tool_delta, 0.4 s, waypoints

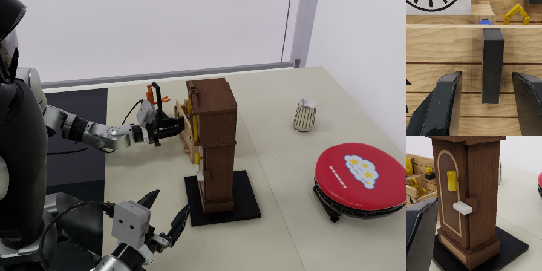R -61 477 415, 50 -14 85, 86 0 -51, 59. L -72 610 807, 95 1 32, 32 1 -95, 29. Camera 679, 0 63 78, 100 1 0

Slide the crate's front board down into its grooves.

R500500500500500500501 L500502483499501499504
